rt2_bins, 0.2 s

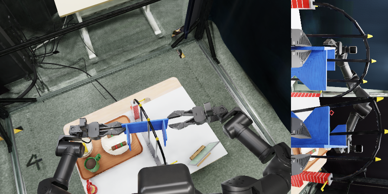R 412 -107 229, -2 97 -25, 100 2 0, 36. L 410 131 224, 1 -100 1, -100 -1 0, 7. Camera 17 39 1359, 44 -3 -90, -11 -99 -2

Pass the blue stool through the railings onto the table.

0 128 133 127 128 128 128 171 128 128 128 128 128 128 255
